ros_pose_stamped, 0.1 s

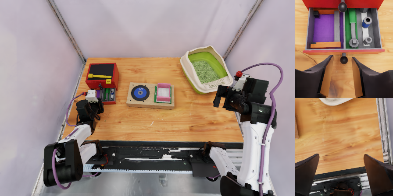R 211 -348 256, 69 -12 -71, -17 -98 0, 86. L 299 343 67, 91 4 -42, 4 -100 1, 37. Camera -115 11 854, 50 2 -86, 2 -100 -2
right_pose: {position: {x: 0.2111, y: -0.3482, z: 0.2563}, orientation: {x: 0.922, y: -0.080, z: 0.377, w: 0.033}}
right_gripper: {position: 0.0862}
left_pose: {position: {x: 0.2988, y: 0.3429, z: 0.0673}, orientation: {x: -0.843, y: -0.020, z: -0.538, w: 0.009}}
left_gripper: {position: 0.0370}

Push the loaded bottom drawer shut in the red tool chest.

right_pose: {position: {x: 0.2110, y: -0.3482, z: 0.2564}, orientation: {x: 0.922, y: -0.080, z: 0.377, w: 0.033}}
right_gripper: {position: 0.0870}
left_pose: {position: {x: 0.2957, y: 0.3434, z: 0.0651}, orientation: {x: -0.840, y: -0.022, z: -0.543, w: 0.011}}
left_gripper: {position: 0.0380}
